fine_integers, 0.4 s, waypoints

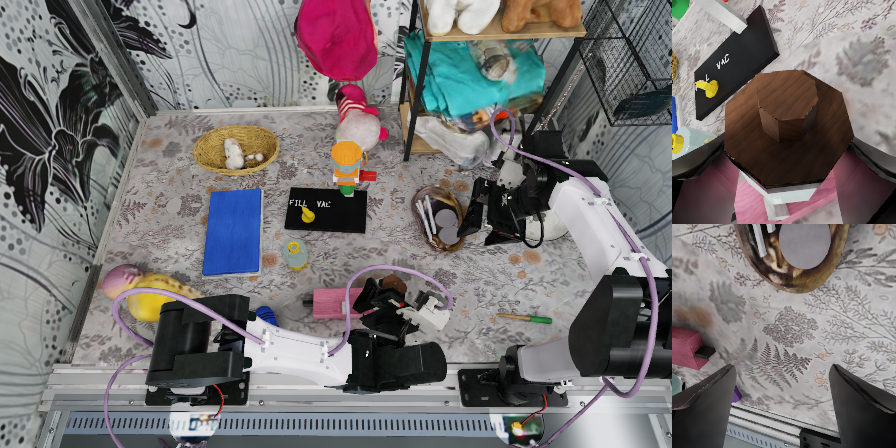R 275 -252 128, 27 35 -89, -8 -92 -39, 63. L 164 -60 105, 95 -20 -23, -30 -73 -62, 57. Camera -117 6 852, 50 3 -86, 1 -100 -3
27493,-25239,12794,-27268,1905,-3537,6317,16444,-5970,10541,-20324,9739,-17402,5652

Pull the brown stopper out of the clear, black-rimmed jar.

18654,-13814,16572,-23079,1418,3983,6220,15831,-3199,11559,-18821,10963,-16278,1532
